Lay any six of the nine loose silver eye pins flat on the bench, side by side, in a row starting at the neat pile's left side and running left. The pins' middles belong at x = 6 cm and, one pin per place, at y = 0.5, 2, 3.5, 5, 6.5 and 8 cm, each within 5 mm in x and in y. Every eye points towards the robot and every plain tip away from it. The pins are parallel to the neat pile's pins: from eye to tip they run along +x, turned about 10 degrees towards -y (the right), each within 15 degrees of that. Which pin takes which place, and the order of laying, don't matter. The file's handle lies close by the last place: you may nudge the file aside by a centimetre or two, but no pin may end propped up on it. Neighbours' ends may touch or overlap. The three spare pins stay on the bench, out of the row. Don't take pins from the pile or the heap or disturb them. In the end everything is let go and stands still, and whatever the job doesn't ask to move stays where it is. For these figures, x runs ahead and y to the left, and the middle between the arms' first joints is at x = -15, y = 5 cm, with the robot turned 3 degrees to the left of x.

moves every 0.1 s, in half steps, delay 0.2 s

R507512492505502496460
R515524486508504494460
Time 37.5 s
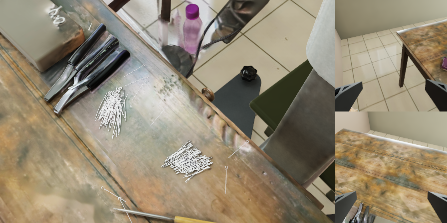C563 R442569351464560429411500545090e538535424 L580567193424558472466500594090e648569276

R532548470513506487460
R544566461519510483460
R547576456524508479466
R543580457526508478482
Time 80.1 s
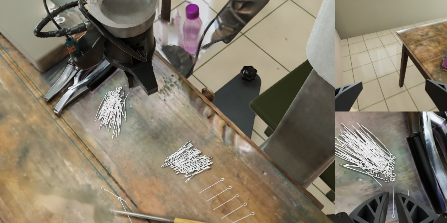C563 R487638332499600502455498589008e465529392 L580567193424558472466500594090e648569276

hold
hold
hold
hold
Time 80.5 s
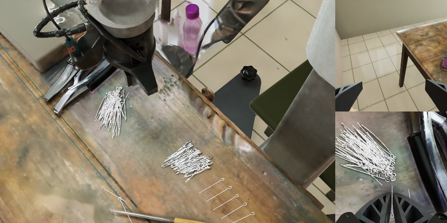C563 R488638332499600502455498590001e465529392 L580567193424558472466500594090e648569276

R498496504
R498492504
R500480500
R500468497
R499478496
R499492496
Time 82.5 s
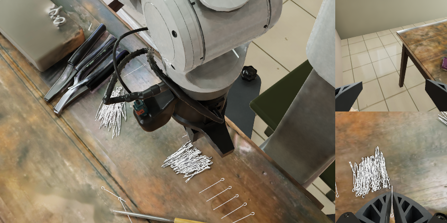C563 R509632307499600501453499588001e455537356 L580567193424558472466500594090e648569276

R497520444497496500500
R492528470
R497528490
R501520502
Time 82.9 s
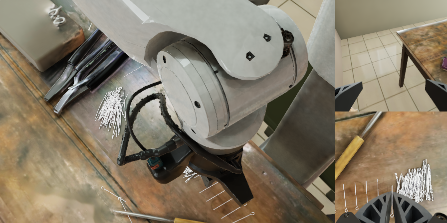C563 R513634292500600500450500586001e457541341 L580567193424558472466500594090e648569276

R502512503
R503506500
R503504500
hold
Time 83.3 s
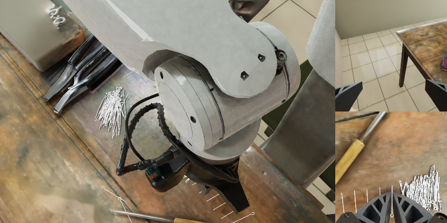C563 R513637292500600500450500586001e458542340 L580567193424558472466500594090e648569276

hold
R501502502500500500509
R501502502500500500509
R501500502500500500506
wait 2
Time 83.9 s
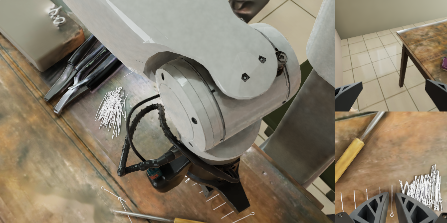C563 R513638292500600500449500586008e458542340 L580567193424558472466500594090e648569276

hold
R500484500
R500468500
R508446497500502500521
R516434495500502500521
R522440493497500500540
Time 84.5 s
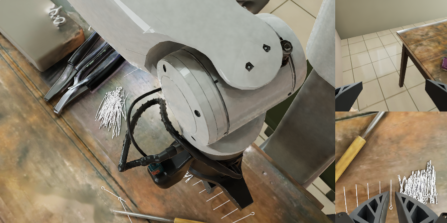C563 R514634292500600501450499586013e457541340 L580567193424558472466500594090e648569276

R525450493497498500540
R522466496500498500540
R516476495500498500529
R508488497500500500516
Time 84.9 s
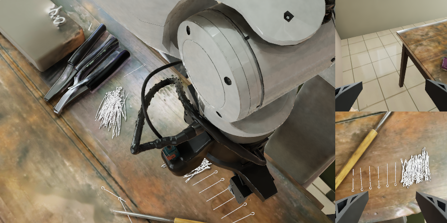C563 R517624292500600501450500587060e457537339 L580567193424558472466500594090e648569276

R502494496498500501506
hold
hold
hold
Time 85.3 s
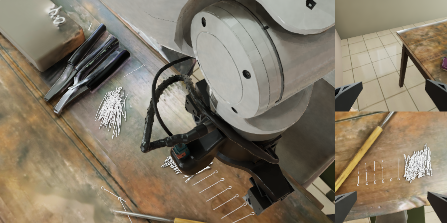C563 R520621291500600501450500587089e457537337 L580567193424558472466500594090e648569276

hold
hold
hold
hold
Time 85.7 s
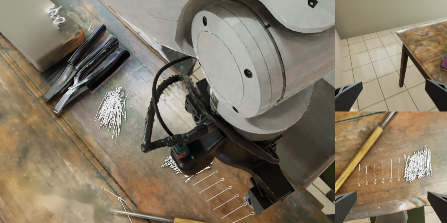C563 R520621291500600500450500586089e457537337 L580567193424558472466500594090e648569276

hold
hold
hold
hold
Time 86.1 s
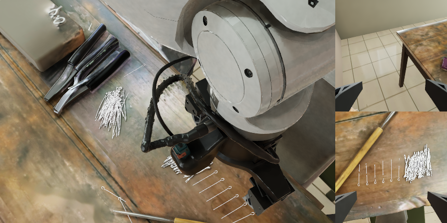C563 R520621291500600500450500586089e457537337 L580567193424558472466500594090e648569276

hold
hold
hold
hold
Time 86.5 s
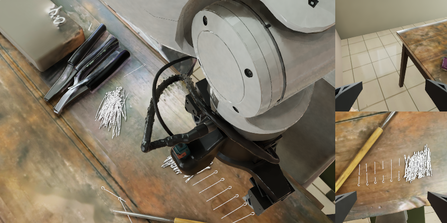C563 R520621291500600500450500586089e457537337 L580567193424558472466500594090e648569276

done
